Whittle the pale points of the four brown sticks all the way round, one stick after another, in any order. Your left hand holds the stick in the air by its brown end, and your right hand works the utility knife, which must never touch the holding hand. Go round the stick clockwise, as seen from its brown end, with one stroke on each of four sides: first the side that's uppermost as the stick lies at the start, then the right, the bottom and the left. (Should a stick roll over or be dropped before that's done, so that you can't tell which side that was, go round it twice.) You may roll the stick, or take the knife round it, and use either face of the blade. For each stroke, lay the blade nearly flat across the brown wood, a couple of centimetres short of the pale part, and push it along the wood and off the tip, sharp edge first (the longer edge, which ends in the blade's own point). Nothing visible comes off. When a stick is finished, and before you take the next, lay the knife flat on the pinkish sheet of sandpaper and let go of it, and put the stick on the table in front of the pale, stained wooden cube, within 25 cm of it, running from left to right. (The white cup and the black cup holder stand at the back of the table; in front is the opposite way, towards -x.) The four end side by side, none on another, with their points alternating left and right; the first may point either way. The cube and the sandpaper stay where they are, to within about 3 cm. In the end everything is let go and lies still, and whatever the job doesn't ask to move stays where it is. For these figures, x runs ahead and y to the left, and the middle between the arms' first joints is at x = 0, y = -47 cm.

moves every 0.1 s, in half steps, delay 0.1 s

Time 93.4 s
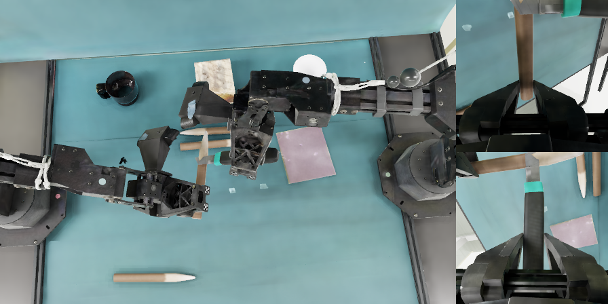C574 R507686305494598479523521595026 L482702280555584497583445491016

R520504555493504493490
R523504552493504493490
R521506551496502493490
R520506552
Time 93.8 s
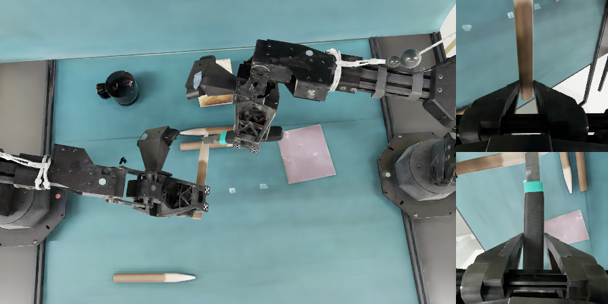C574 R510686316496597477527523593026 L482702280555584497583445491016

R516506550500500497490
R514508552
R507502537502500509490 L503500500499500487490
R502498523503500516490 L503498500497500473490
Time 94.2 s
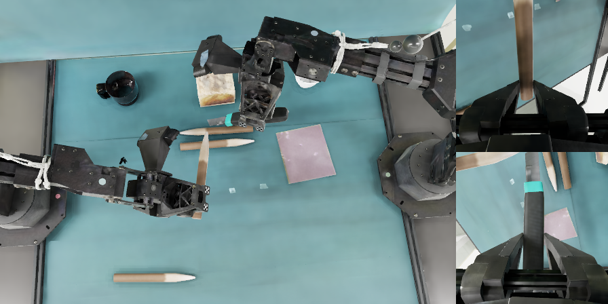C574 R512685325494597478528523593026 L482701280557582497582443492016

R496494498503498524490 L500500500496500463490
R495496480501496526490 L499502501497500457490
R494502457503496527490 L499502501497500455490
R493506442504496529490 L499502501497500455490
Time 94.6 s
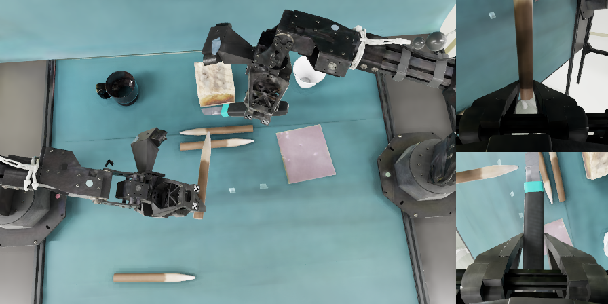C574 R511682325477596482524523594026 L483701280576565495565424493016

R494514425506494527490 L497502500497500455490
R494522419506494527490 L497502500497500455490
R500530416507496526490 L497502500495500456490
R503536417507498526490 L496508498497500457490
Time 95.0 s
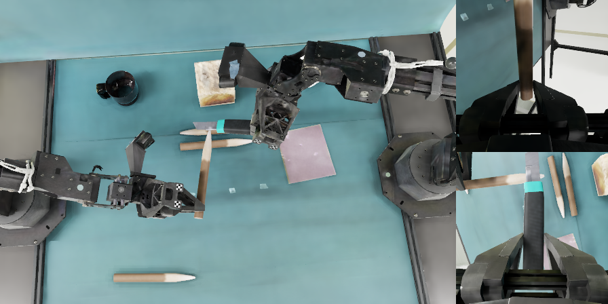C574 R509682312460590486517522596026 L484699280591540494540408496016

R504542418508498527490 L496510498497500457490
R502546425510498526490 L494510500497500457490
R503540449506498516490 L494512500497500473490
R499544460508498515490 L494512500498500480490
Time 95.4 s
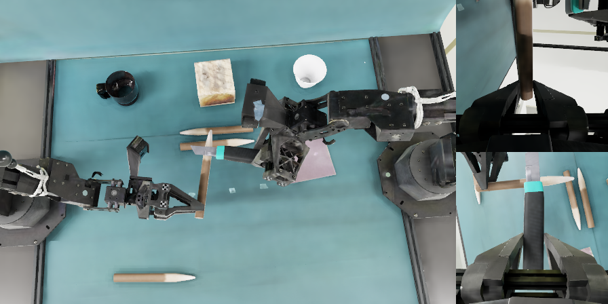C574 R509686299443582491513520597026 L484699280599514493514401498016

R497548470508500515490 L494514500500500482490
R496548469506498513490 L493514501498500483490
R496546474505496509490 L492512500499500490490
R495544483 L492514500
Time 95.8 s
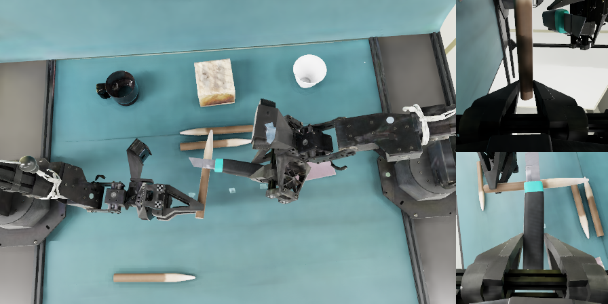C574 R508690296436576493512519597026 L484699280600504493503400499016

R495542486503500500490 L492516500
R496544487 L493516501
R498546489503498497490 L493516501
R499550490503496494490 L493514498
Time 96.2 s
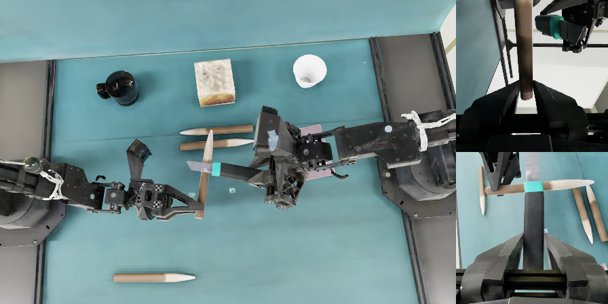C574 R507692295432574495512518598026 L484699280600503493503400499016

R499548490503498494490 L494510500
R502546490503498494490 L497506500
R503542492502498493490 L497504500
R503536492502496493490
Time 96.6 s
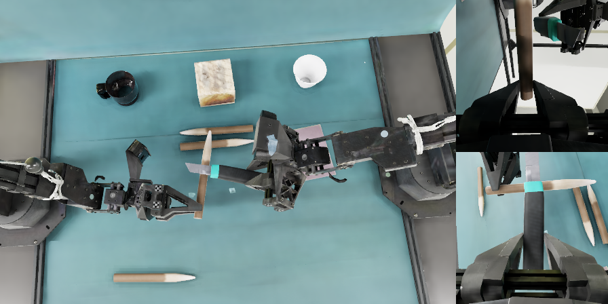C574 R506694294432573495512518598026 L483700280600504493504400499016

R505534493502498493490
R505534493502498493490
R506534492500498492490
R507534493500498492490
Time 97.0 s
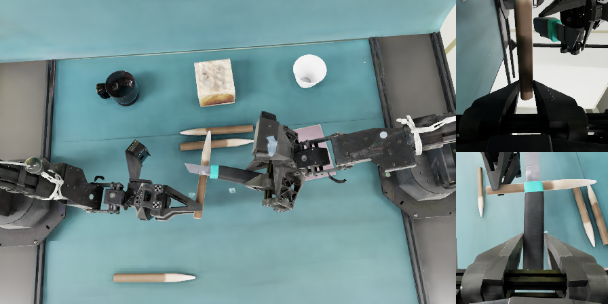C574 R506695294432573495512517598026 L483700280600505493504400499016

R503524494500498494490
R502514496
R501506499
hold
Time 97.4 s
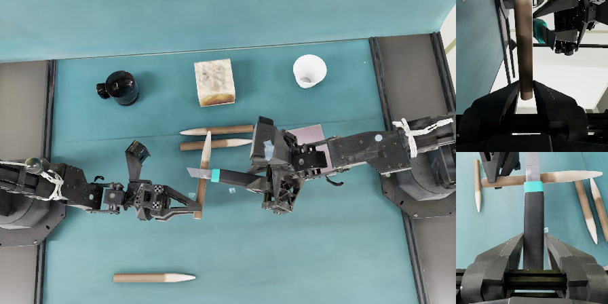C574 R506698293434575495512517598026 L483701280600505493505400499016

hold
hold
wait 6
R507506499499500496490
R513510496498500491490
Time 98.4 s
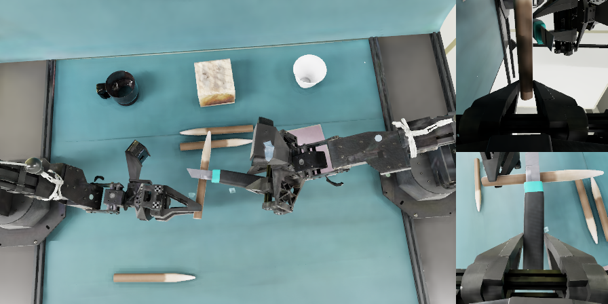C574 R507698293434575495511517598026 L483701280600505493505400499016

R520516498498498486490
R523518501497496484490
R514512506498498489490
R506506513497502494490
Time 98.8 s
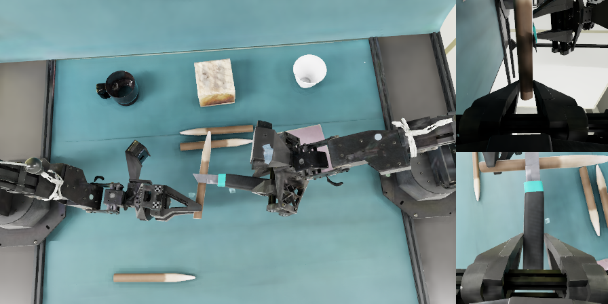C574 R510701292441580492510517598026 L483701280600505493505400499016

R501502526
R500502535497504497490
R499502550493504498490
R500500557490504498490
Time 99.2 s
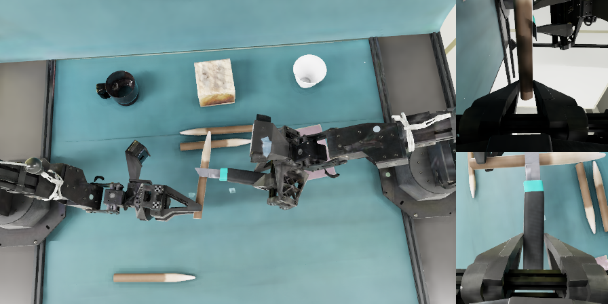C574 R510702297442581491509518598026 L483701280600505493505400499016

R507502561488506495490
R512502562488506495490
R517502558489504494490
R520504558490506492490
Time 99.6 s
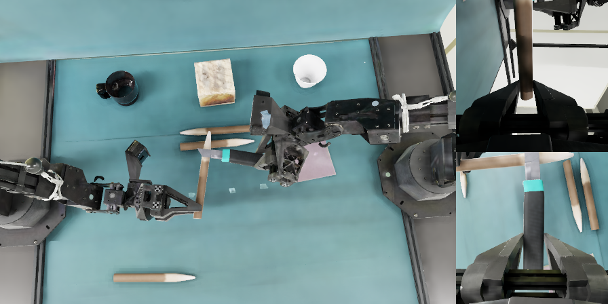C574 R512702308444582487511523597026 L483701280600505493505400499016

R521504556492506494490
R520504555495506494490
R518502553496508496490
R516500550497508497490
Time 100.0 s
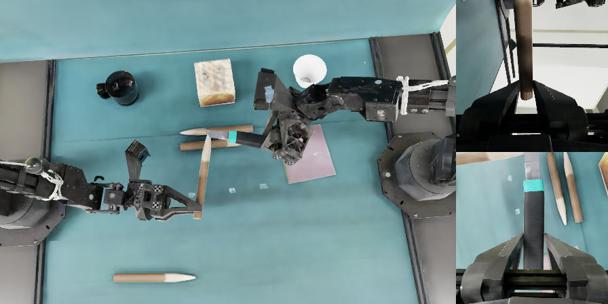C574 R516703317447584487515524596026 L483701280600505493505400499016

R508506539496504490490 L501500499501500513490
R501512528497500481490 L501500501503500527490
R494514508500496476490 L503500500502500538490
R489512494503494473490 L503498500503500543490
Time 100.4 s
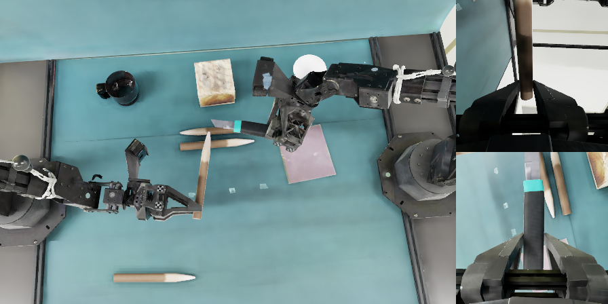C574 R518707323456589486518524595026 L483701280598519493518402498016

R486504472506492471490 L503498500503500545490
R483498451507488469490 L501498501503500545490
R482488441512486468490 L501498501503500545490
R483482437513484470490 L501498501503500545490
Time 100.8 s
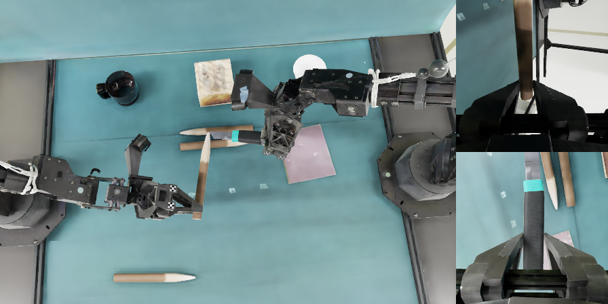C574 R516708316475596488517517597026 L482702280589545494545411495016

R485472435513484470490 L501496501503498545490
R484464434513486470490 L501496501503498545490
R485454435514486468490 L503496503503498545490
R489450440514486468490 L503496500503500545490
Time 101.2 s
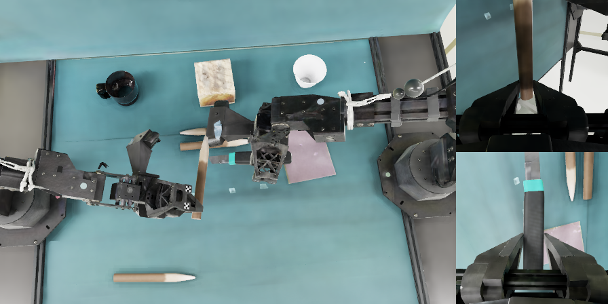C574 R514704304496600494510506599026 L482702280573568496568427493016

R492462461510492481490 L503500500501500531490
R493460474508494485490 L501500501500498524490
R491456484508494485490 L503500503502498523490
R490454482508494485490 L504500502500498521490
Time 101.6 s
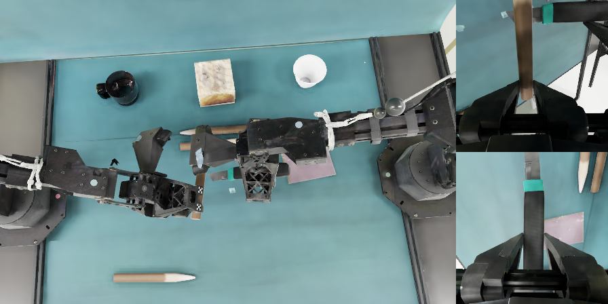C574 R512699299510599500505500600026 L481702280559580496580441491016

R491458481506494489490 L506498503501498513490
R492462485506496495490 L504498502500498506490
R493466493504498499490 L504498502
R495468494504498499490 L507498502
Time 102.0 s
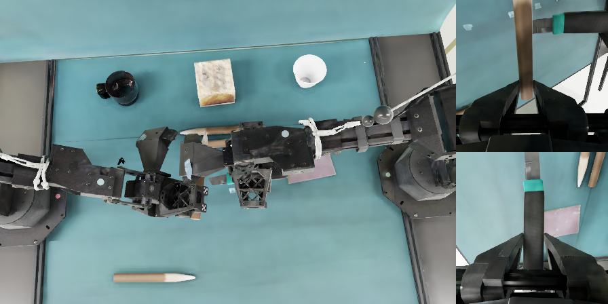C574 R511694296516599503501497600026 L481702280555583497583445491016

R492470497 L507498502
R493472495 L504498502
R493470498501498501490
R494472500
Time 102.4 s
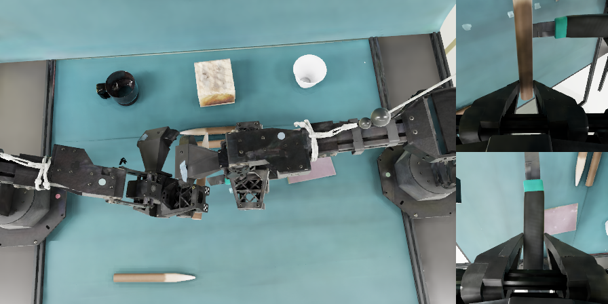C574 R510692295517598505500495600026 L482702280555584497583445492016

R496478498
R497484497
R500486497
R500486497
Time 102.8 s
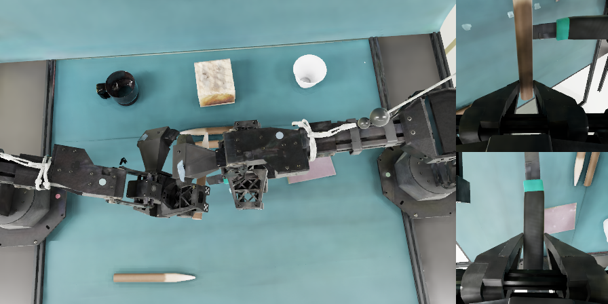C574 R510691295518598505499495600026 L482702280555584497583445492016

R500486500
R500488497
R500490500
R500492500
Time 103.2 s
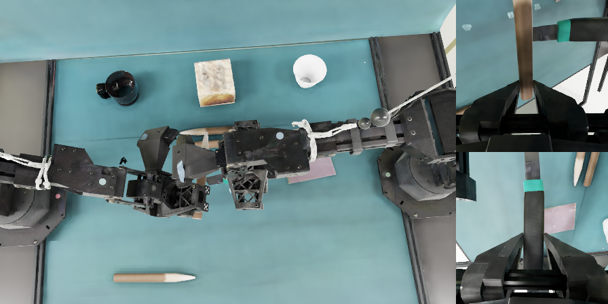C574 R509690295517598505499495600026 L482702280555584497583445492016

R500494500
R500494500
R500494500
R501494501
R500496500
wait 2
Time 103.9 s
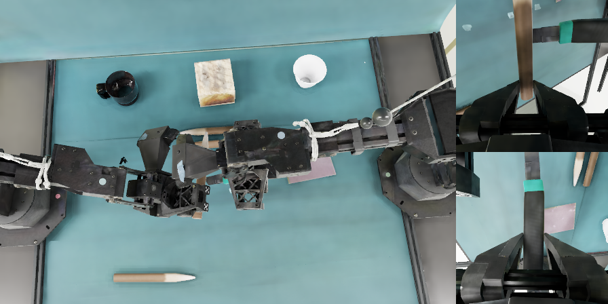C574 R509689295517598505499495600026 L482702280555584497583445492016

hold
R494500503506500503490
R486502502510500508490
R482502500508500512490
R477502499506502513490
R484502506504502507490
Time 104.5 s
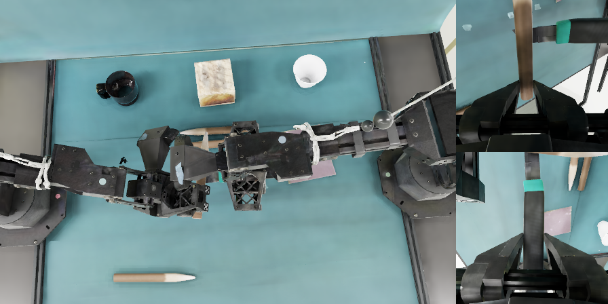C574 R507689295512599509499491600026 L482702280555584497583445492016

R492502512
R496502525
R495502537503500500490
R499500552507500499490
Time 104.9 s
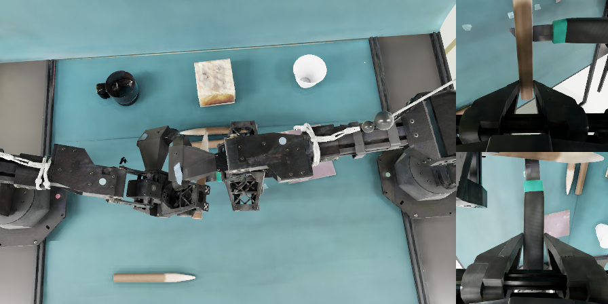C574 R506689297510599510498490599026 L482702280555584497583445492016

R500500562509498498490
R501500567507498496490
R502500568507500496490
R500500572507500499490
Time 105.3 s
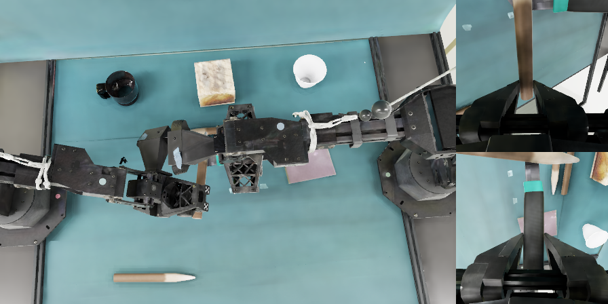C574 R506688307512598515496485599026 L482702280555584497583445492016

R498500569507500499490
R498502569
R498502569503502503490
R501504567
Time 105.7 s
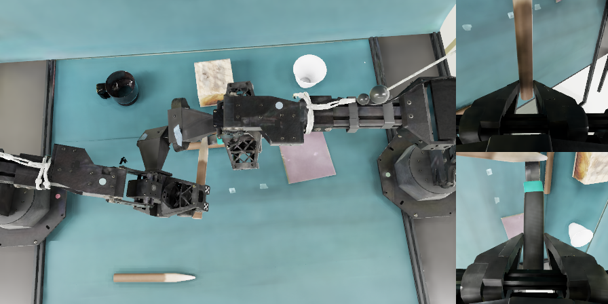C574 R506688318511598518495483598026 L482702280555584497583445492016

R505504565500504500490
R519526548500504508490 L500500500499500487490
R530548530499504517490 L503498500497500473490
R532564503499502525490 L500498500498500462490
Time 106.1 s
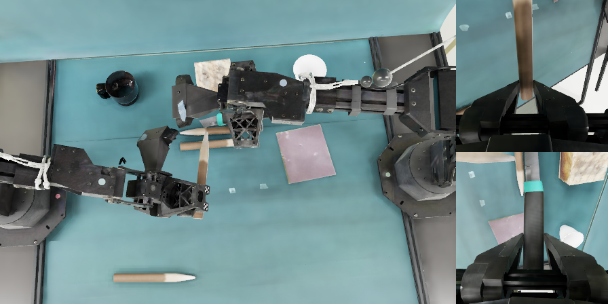C574 R508690327505598518497482598026 L483702280560580497579439493016

R533574483500502530490 L499496499498500456490
R526576460498502531490 L497496500497500455490
R520572444498502531490 L499498499497502455490
R511550455499500520490 L496500498497502470490
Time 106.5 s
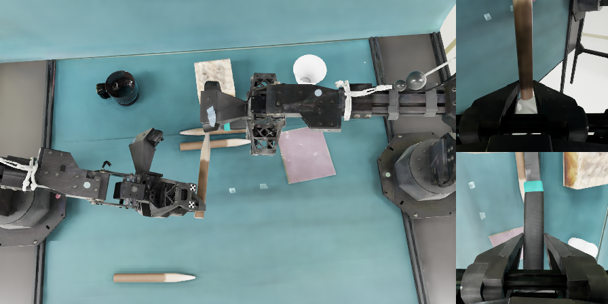C574 R512700322485597518503482598026 L483701280580560495560420494016

R505546452499500520490 L496498498499500469490
R503550444499502523490 L496500501498500464490
R502540458499500517490 L496500501497500473490
R498538448499498517490 L496504498497500470490
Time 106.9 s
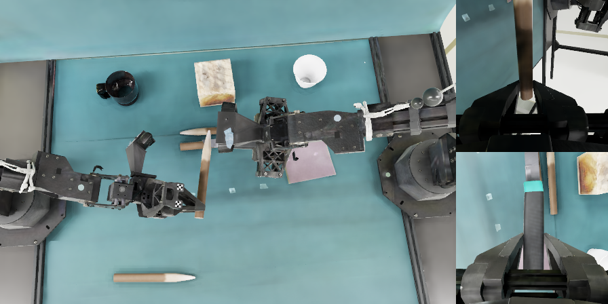C574 R512705312472594517505484599026 L484699280590543494543410496016

R497542443500502521490 L494508500498500464490
R495542435500500524490 L496506501498500459490
R496538433499496523490 L494506500498502459490
R499528457499496514490 L494506500499502472490
